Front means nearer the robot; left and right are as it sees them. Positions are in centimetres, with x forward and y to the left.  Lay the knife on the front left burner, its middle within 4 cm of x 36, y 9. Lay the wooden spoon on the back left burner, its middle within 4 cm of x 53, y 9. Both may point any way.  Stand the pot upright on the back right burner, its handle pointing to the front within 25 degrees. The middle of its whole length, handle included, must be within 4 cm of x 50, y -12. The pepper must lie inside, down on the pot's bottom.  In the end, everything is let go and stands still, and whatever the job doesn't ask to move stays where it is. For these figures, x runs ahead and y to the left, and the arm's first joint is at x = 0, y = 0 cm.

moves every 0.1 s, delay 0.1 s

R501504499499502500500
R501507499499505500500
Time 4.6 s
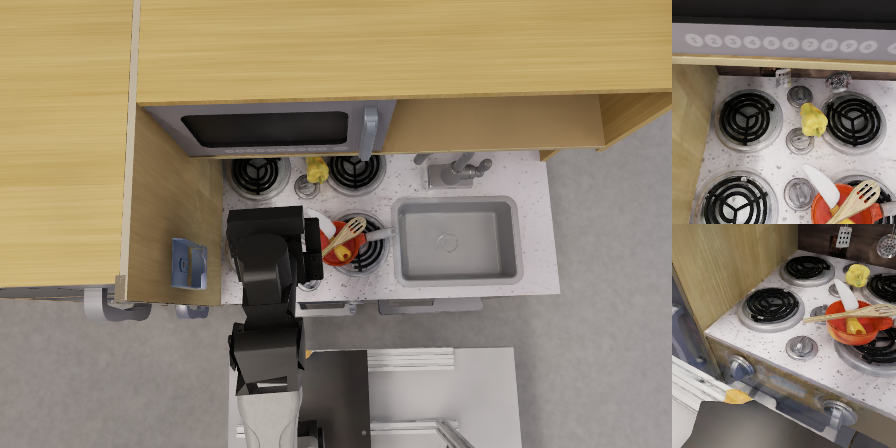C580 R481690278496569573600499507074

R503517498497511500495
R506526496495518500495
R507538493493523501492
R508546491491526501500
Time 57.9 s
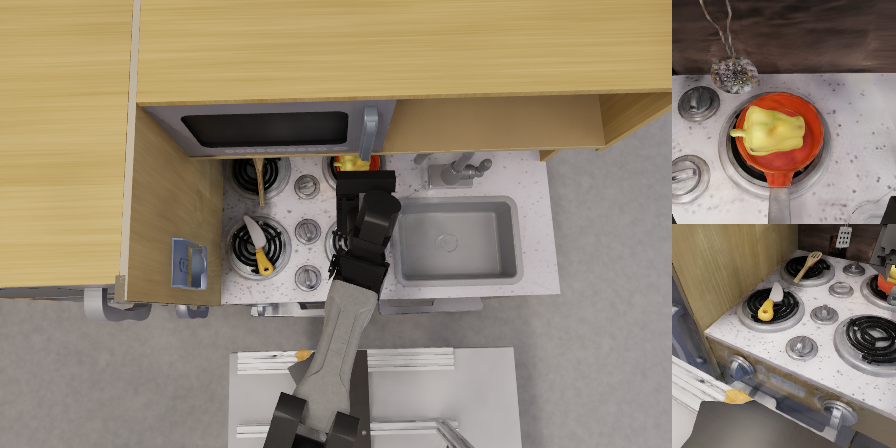C580 R515724300501566575600498500043

R494475456494497502500
R492486462493496503500
R492498471492496503500
R493503478493496503500
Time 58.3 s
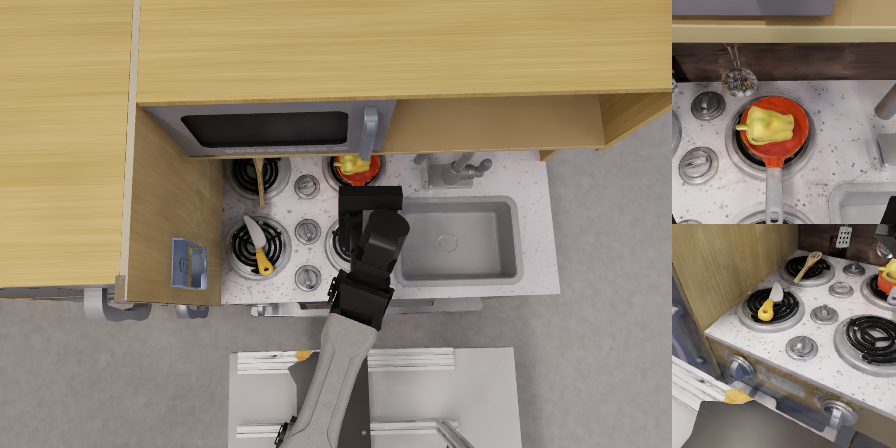C580 R516713292502565576600498500043

R494502483495496502500
R495499487497497502500
R496498488498497501500
R496498489498497501500
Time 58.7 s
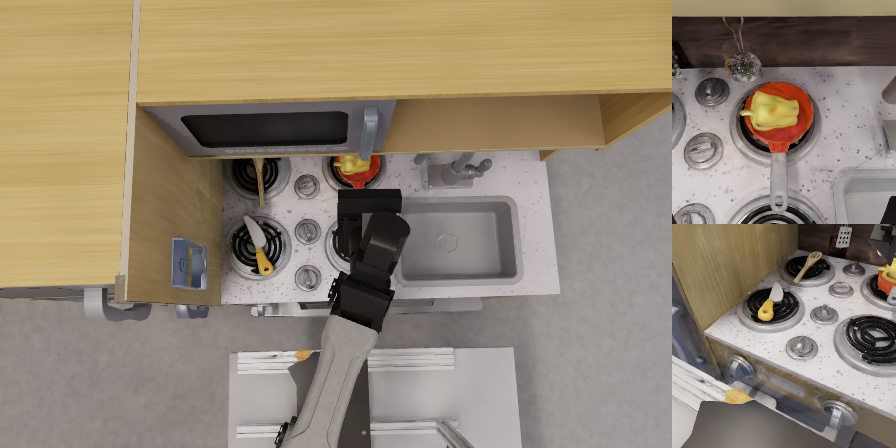C580 R515714290500568573600499501043

R497497490
R497498493
R498500496
R499502498
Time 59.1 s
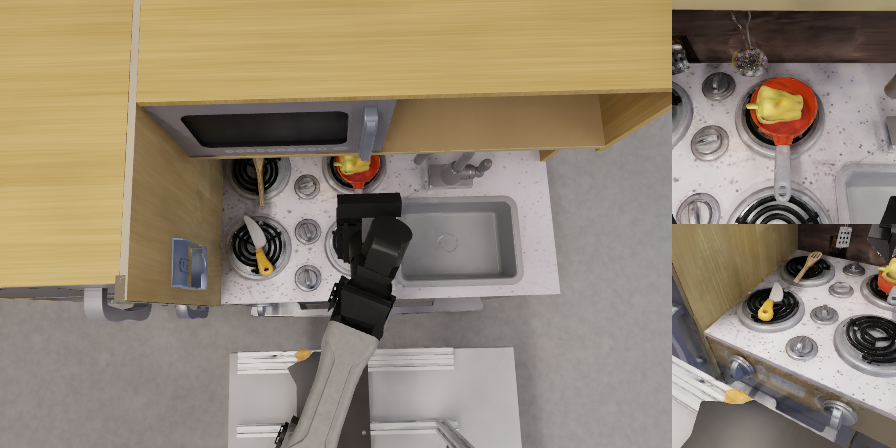C580 R514713288498569573600500503043

R500502499
hold
hold
hold
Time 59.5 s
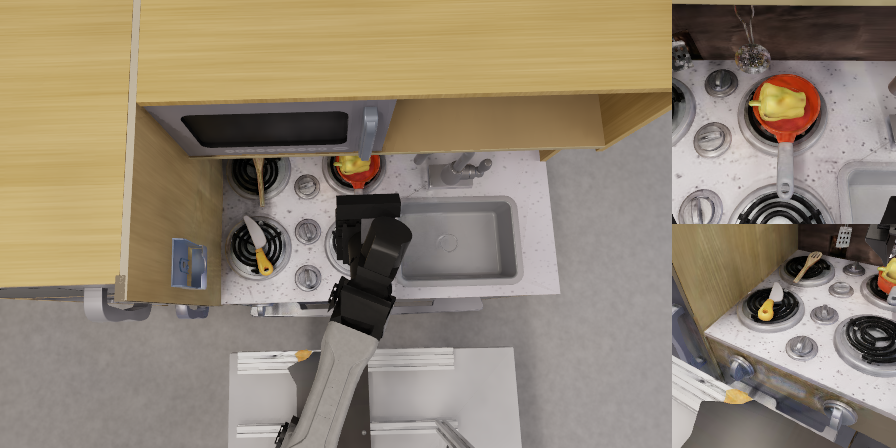C580 R514714287497569572600500504043

hold
hold
hold
hold
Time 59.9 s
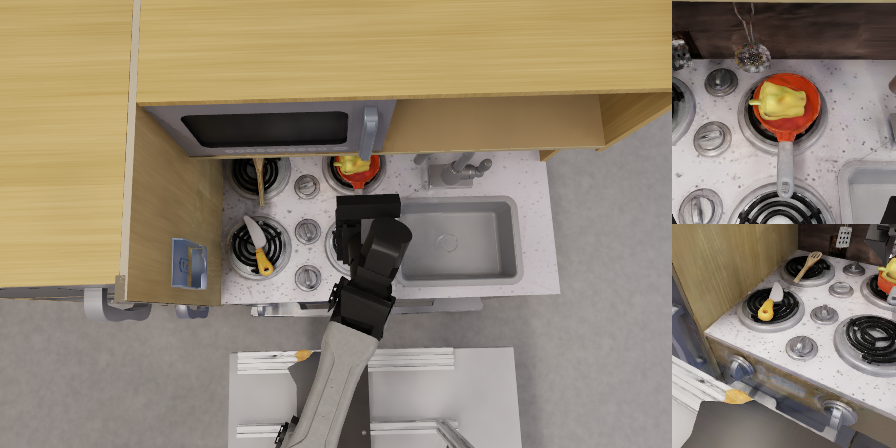C580 R514714287497569572600500504043

hold
hold
hold
hold
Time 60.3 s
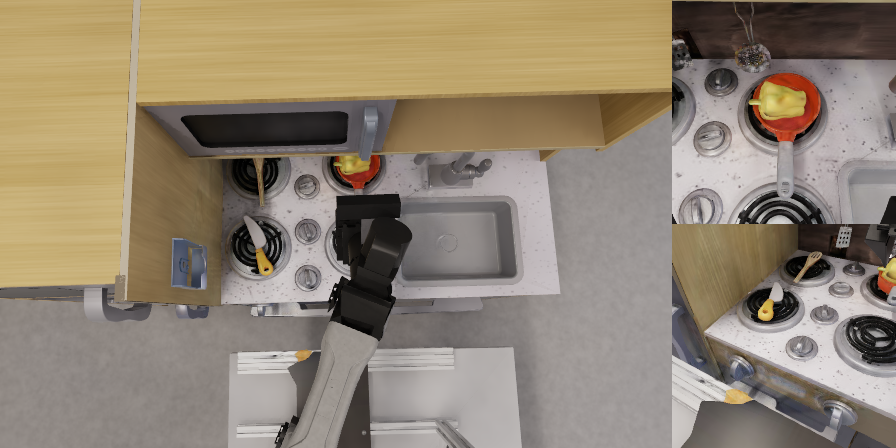C580 R514714287497569572600500504043

hold
hold
hold
hold
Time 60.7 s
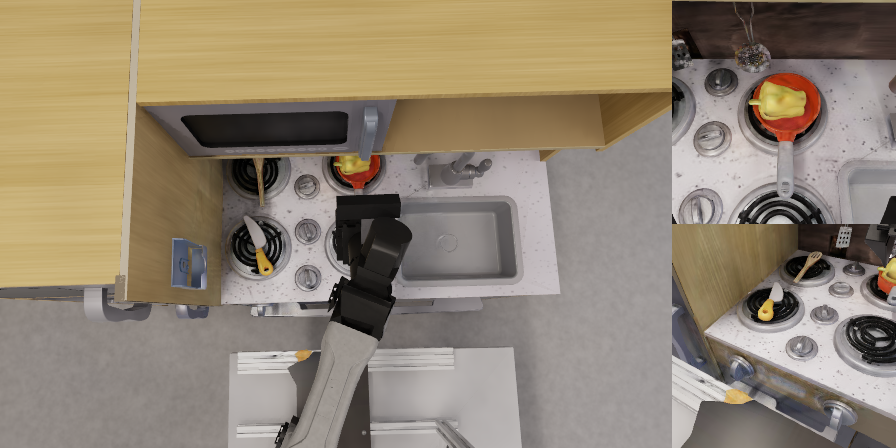C580 R514714287497569572600500504043

done
